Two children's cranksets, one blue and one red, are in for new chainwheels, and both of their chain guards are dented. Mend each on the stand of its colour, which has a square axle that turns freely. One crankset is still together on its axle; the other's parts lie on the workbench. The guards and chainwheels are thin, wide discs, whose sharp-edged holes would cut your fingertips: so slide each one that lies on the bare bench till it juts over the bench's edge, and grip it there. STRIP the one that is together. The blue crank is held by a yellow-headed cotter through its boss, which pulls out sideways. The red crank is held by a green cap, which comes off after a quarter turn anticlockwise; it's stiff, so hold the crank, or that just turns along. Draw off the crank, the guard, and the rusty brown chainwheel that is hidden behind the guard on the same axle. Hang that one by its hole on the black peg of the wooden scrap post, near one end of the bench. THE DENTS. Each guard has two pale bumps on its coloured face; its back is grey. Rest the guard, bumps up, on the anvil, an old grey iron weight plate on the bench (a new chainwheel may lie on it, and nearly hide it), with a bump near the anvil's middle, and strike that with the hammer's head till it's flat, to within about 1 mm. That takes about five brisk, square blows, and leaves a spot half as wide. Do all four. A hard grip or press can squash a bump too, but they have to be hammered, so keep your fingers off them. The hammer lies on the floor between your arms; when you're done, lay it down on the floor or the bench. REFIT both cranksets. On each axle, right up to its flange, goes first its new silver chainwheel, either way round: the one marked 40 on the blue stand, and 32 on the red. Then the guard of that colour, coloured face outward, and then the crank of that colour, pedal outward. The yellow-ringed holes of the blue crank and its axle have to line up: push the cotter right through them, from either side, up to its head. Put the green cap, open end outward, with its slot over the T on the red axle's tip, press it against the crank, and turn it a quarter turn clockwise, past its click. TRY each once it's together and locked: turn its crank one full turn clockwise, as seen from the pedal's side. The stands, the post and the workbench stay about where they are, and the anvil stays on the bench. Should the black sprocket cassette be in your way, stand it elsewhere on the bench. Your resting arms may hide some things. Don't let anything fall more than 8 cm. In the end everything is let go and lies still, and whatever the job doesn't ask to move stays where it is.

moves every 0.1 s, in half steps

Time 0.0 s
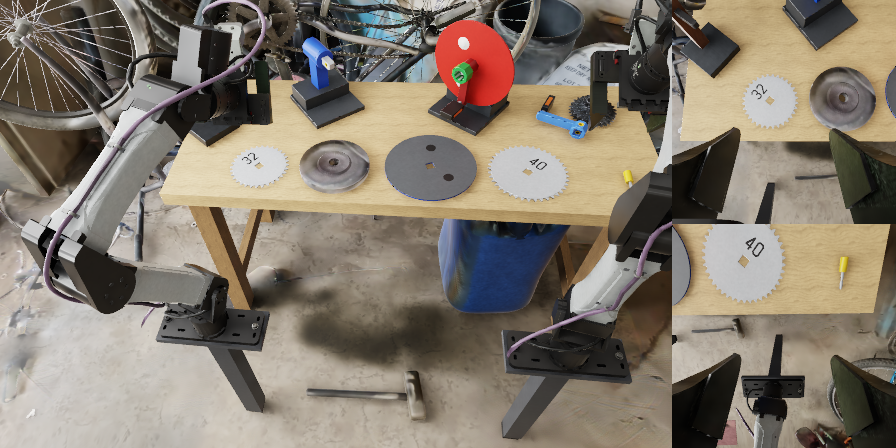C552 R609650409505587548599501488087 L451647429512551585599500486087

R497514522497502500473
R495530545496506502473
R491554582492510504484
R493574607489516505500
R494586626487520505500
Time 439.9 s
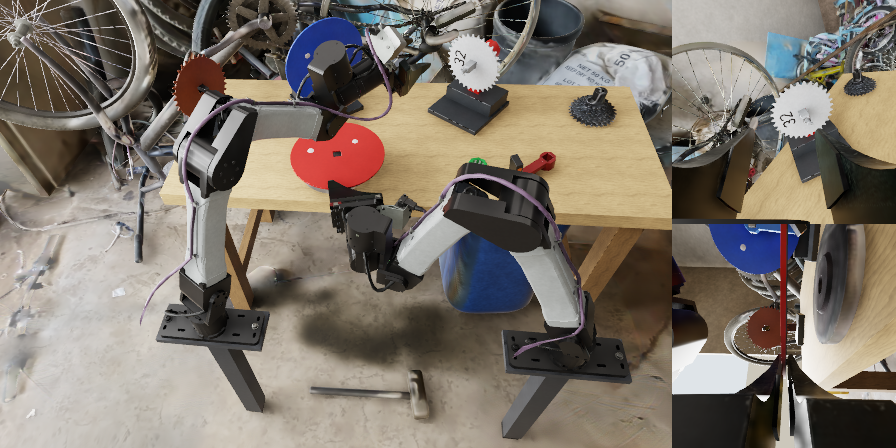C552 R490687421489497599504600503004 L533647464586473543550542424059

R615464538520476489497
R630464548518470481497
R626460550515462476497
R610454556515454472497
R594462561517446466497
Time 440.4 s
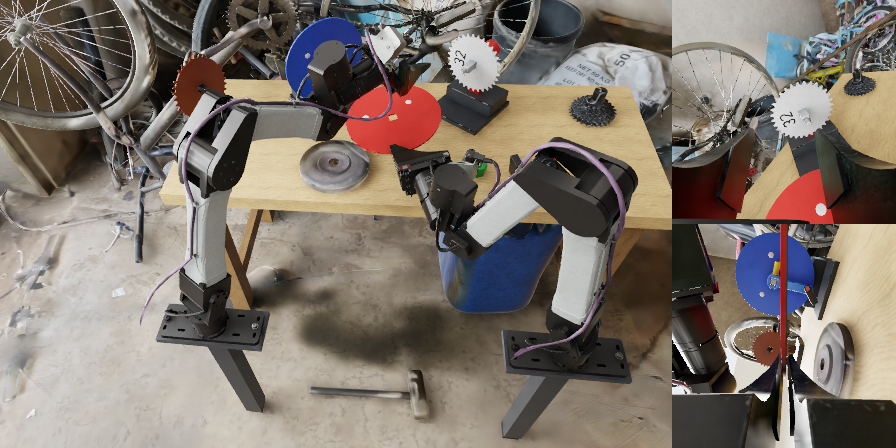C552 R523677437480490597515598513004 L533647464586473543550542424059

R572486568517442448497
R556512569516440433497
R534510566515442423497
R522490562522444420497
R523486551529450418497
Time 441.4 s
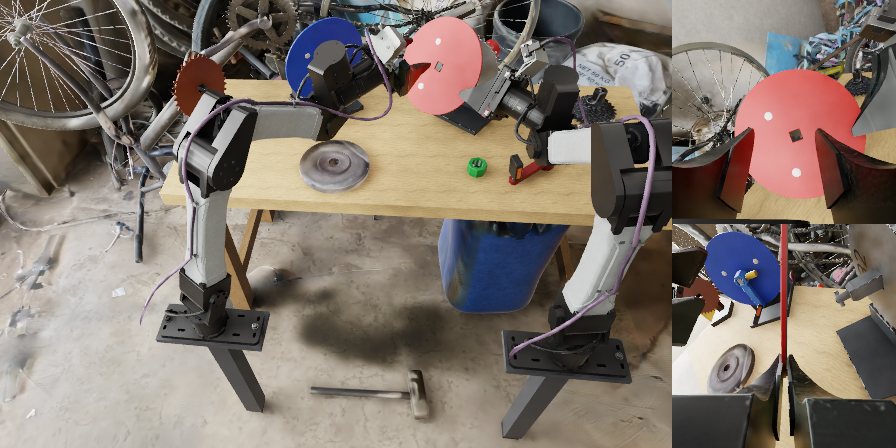C552 R558667461438498578569546556004 L533647464586474543550542424059

R565536495553466435497
R557542503554468440497
R536544515546472452497
R521544522541476463497
R513528526532484476497 L506524499
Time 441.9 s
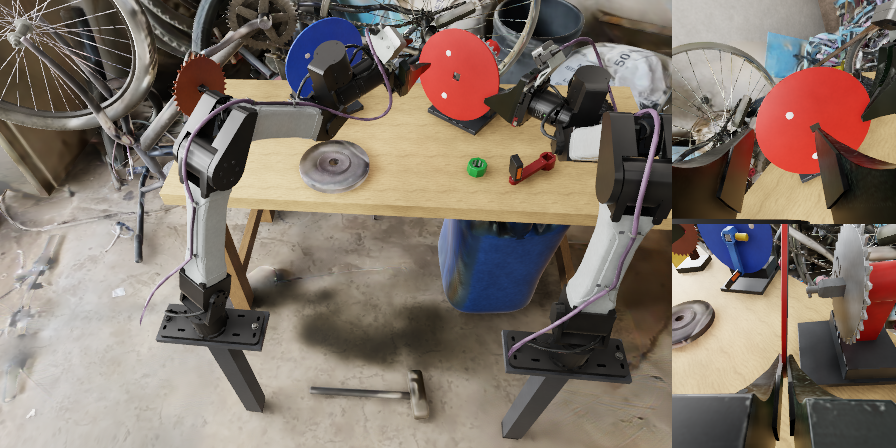C552 R568672461427499568568508573004 L533647464586474543550542424059

R512516528522488486497 L514548498500502500500
R516510529516494492497 L516564499
R519510528511496495497 L520572502
R514518522504496498497 L519562504
R507524517 L516540502
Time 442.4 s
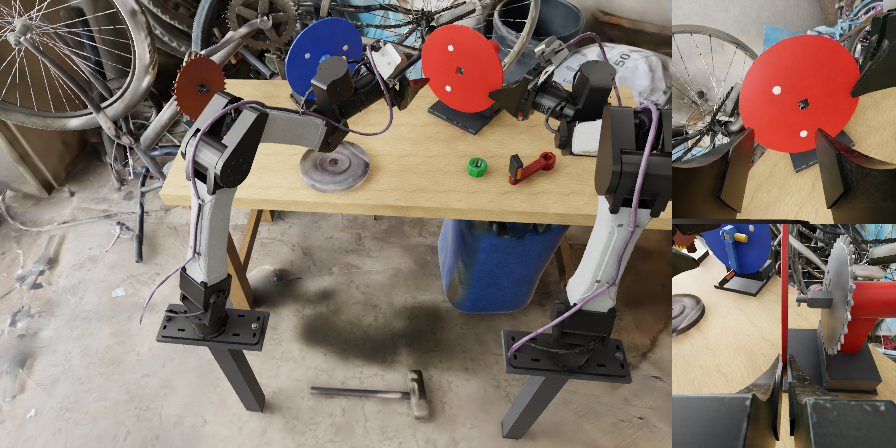C552 R571670464425497566566499575004 L533657464587475543550541424059

R502526514 L511516498
R504528512 L508506499
R504528512 L508510499
R504528512 L511512498
R505526511 L510514500
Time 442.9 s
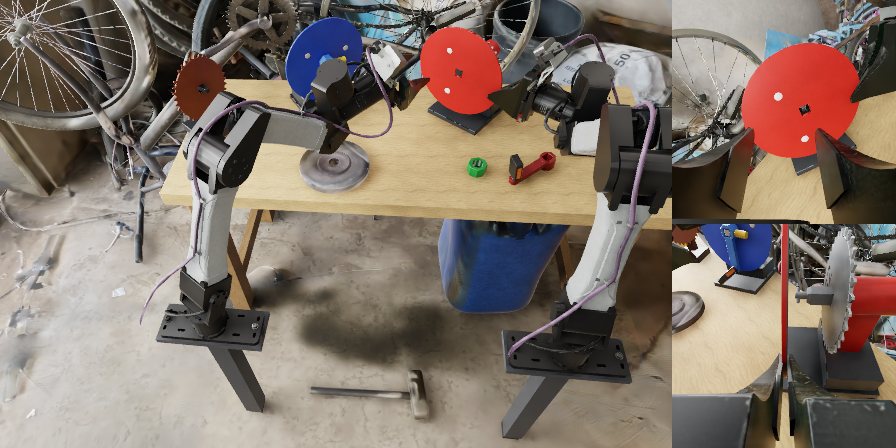C552 R571673465424498565565500576004 L533656464586473543550542425059

R503514507 L508516499
L507510497
R499492502 L505502496
R500494500 L503498495
L502500497
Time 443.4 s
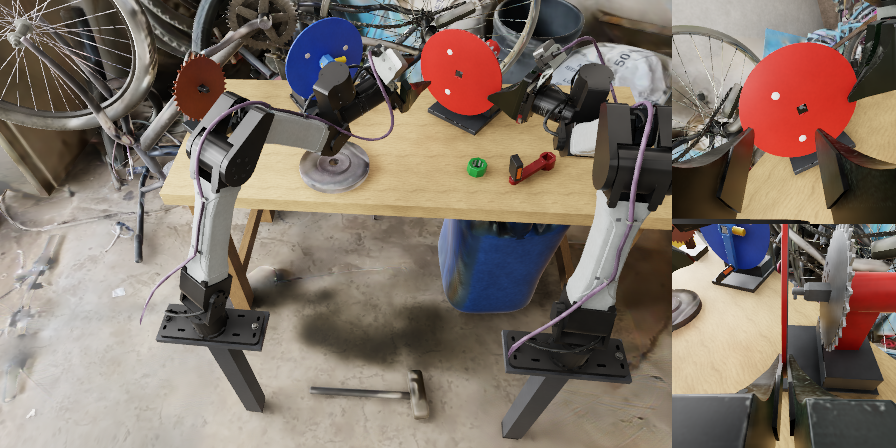C552 R571674466424497565565499576004 L534658464587473542550542424059

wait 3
R502502501500502500497
R503502502
R507502505500506500497
R508502506500508500497
R511502508500510500497
R514502512500512500497
R517502514500514500497
R520502517500516500497
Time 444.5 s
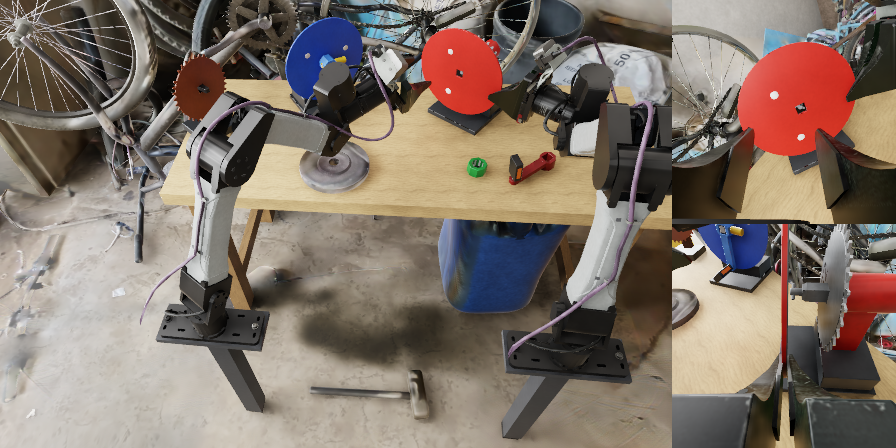C552 R572673466425497566566498575004 L534658464587473542550542424059

R521502519499518502497
R522502521499520502497
R517504517499518502497
R517504517499516502497
R517504517499516502497
R517504517499516502497
R517504517499516502497
R517504517499516502497
R517504517499516502497
R517502517499516502497
R516504516499516502497
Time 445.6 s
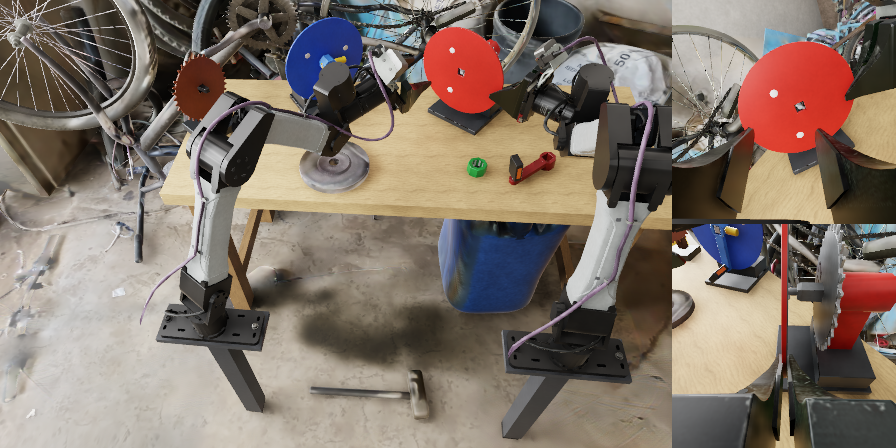C552 R572673467426497567567498574004 L534658464587473542550542424059

R517502514499516502497
R517502514499514502497
R518502513500514500497
R521500512500514500497
R521500512500512500497
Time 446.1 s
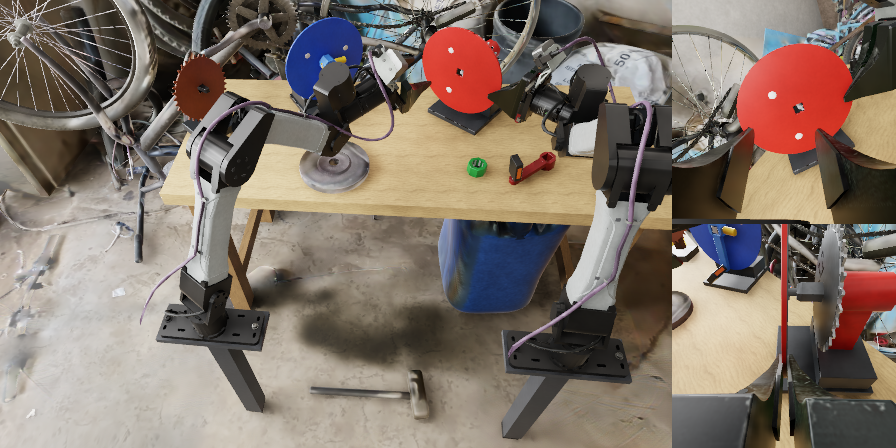C552 R572674467426497568568498574004 L534658464587473542550542424059

R521500512500512500497
R521500512500512500497
R519500511500512500497
R519500511500512500497
R519500511500512500497
R521500512500512500497
R521500512500512500497
R519500511500512500497
R519500511500512500497
R519500511500512500497
R519500511500512500497
R519500511500512500497
R517500507500510500497
R514500505500506500497
R512500501500504500497
R508500499500500500497
R505500496500498500497
R501500491499496502497
R498500489499492502497
R496500485497490500497
R496500485497490500497
R496500485497490500497
R496500485497490500497
R496500485497490500497
R496500485499490502497
R495500487497490500497
R496500488500490500497
R494500488500492500497
R494500488500492500497
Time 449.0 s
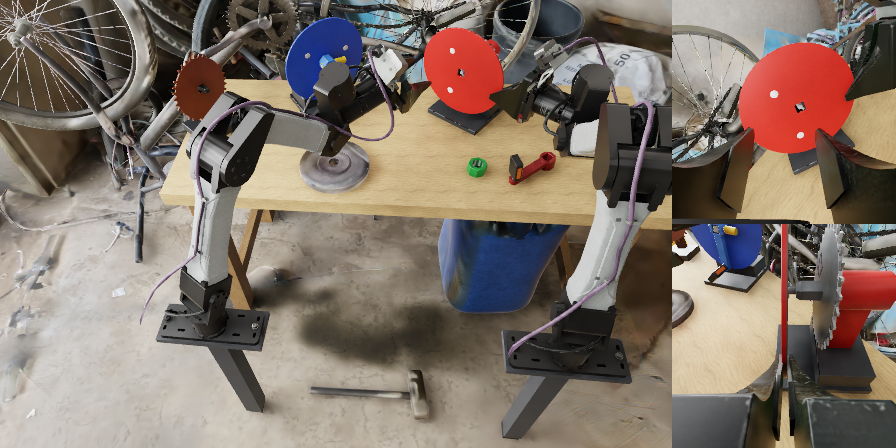C552 R573674467426497567567498574004 L534658464587473542550542424059

R491500491500492500497
R489500492500494500497
R487500494
R489500495
R489500495
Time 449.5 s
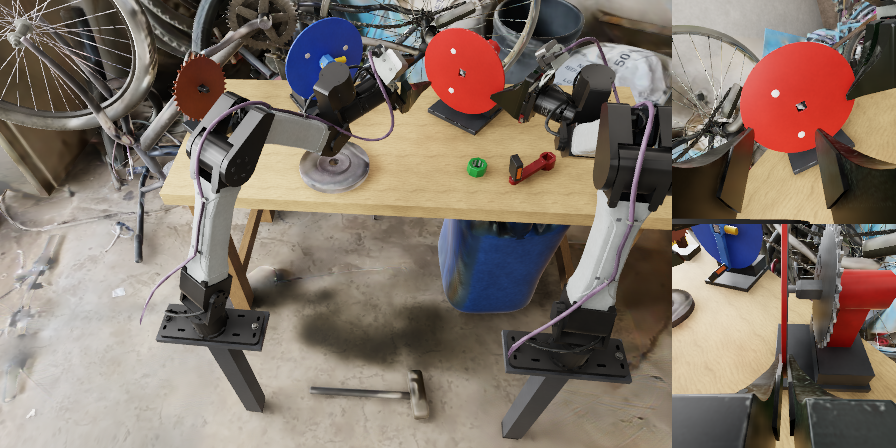C552 R573674467426497567567498574004 L534658464587473542550542424059

R489500495
R491500496
R492500497
R495500497
hold
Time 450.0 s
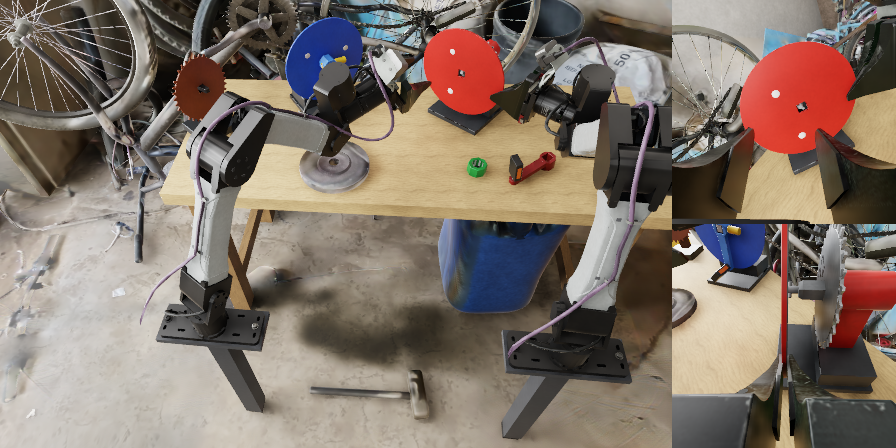C552 R573674466425497566566498575004 L534658464587473542550542424059

hold
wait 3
R497498500
R497500500502500504497
hold
R496502499504500505497
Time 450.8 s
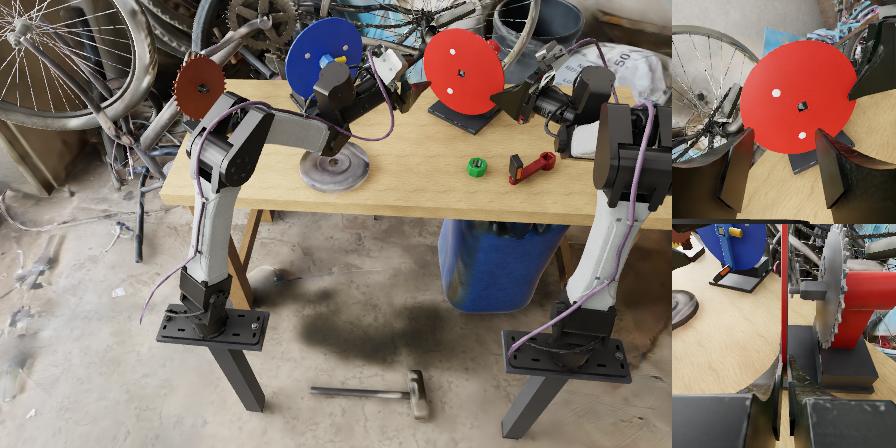C552 R572673466425496566566498575004 L534658464587473542550542424059

R496506502
R495512504504502505497
R495514507
R495520507501502506497
R494522508500502507497
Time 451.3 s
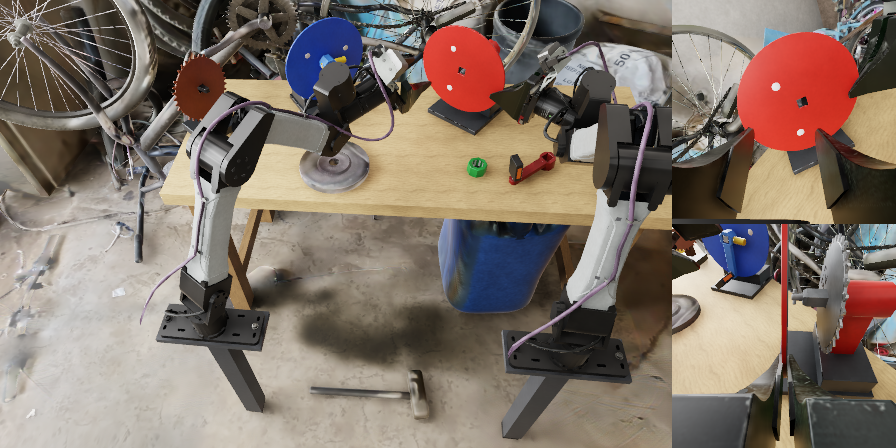C552 R572672465425492565566496575004 L534658464587473542550542424059

R494524508500502507497
R494524508500502507497
R496520509500504507497
R496520509501504506497
R497520510500504507497
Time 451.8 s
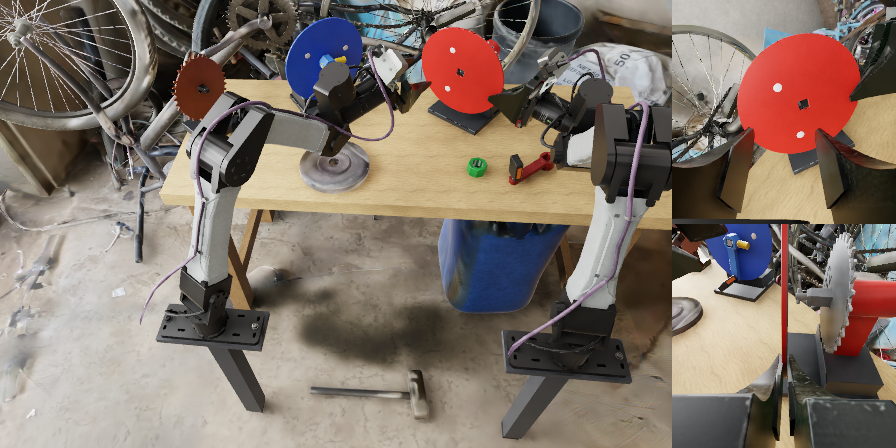C552 R571673464424488564565496576004 L534658464587473542550542424059

R499520512500506507497
R499522512500506507497
R499522512500508507497
R500522514499508509497
R501522516499508509497
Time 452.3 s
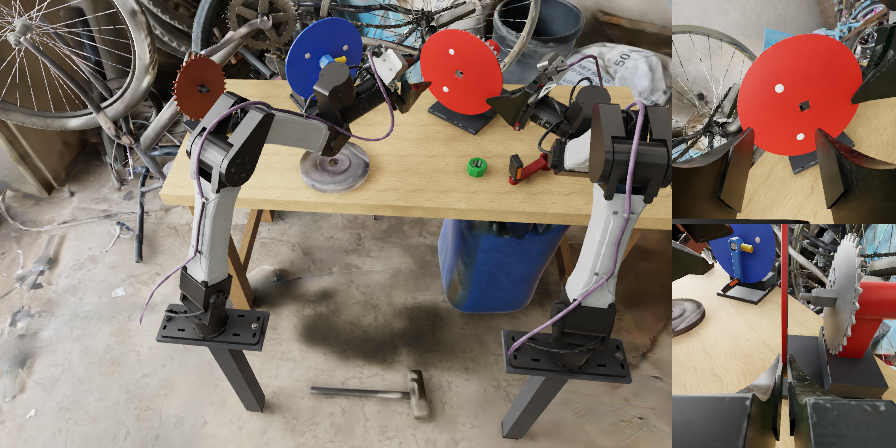C552 R570674464424485563564495576004 L534658464587473542550542424059

R503520517499510509497
R505520518499510509497
R503520517500510510497
R505520518500510510497
R503520517499510512497
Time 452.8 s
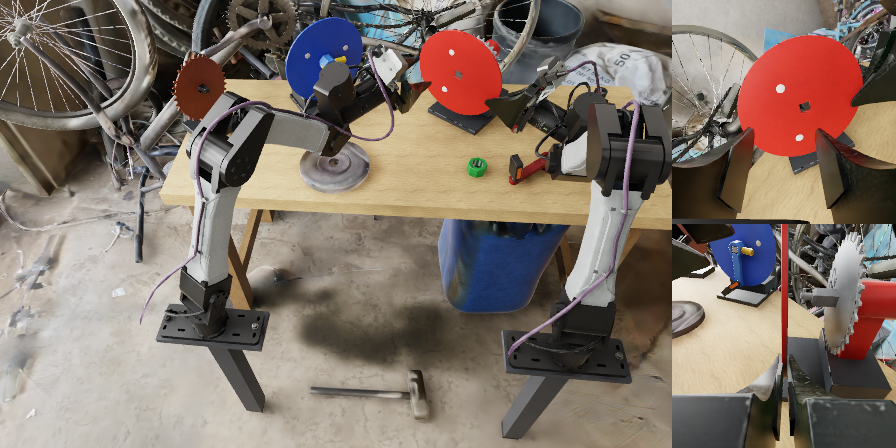C552 R570675464424481563564494576004 L534658464587473542550542424059

R506518516497510510497
R506516516497510508497
R506516516495510507497
R507518517495512507497
R506518516494510505497
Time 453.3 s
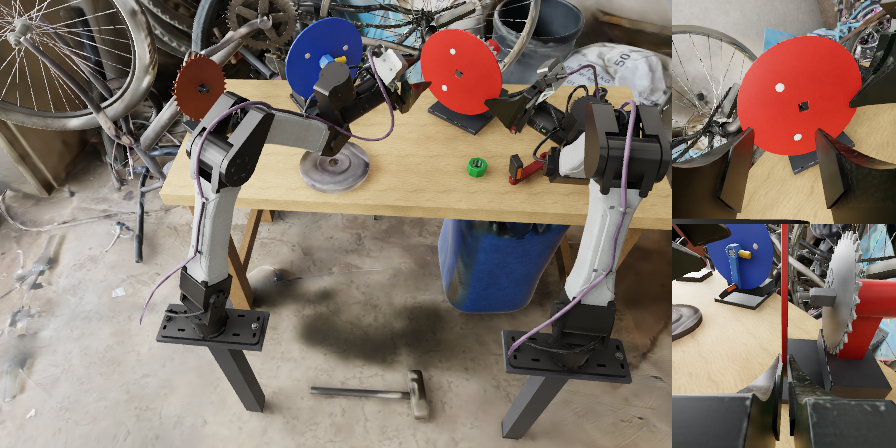C552 R570676465426479564566496575004 L534658464587473542550542424059

R505514511495508504497
R503504507
R502502504
hold
hold
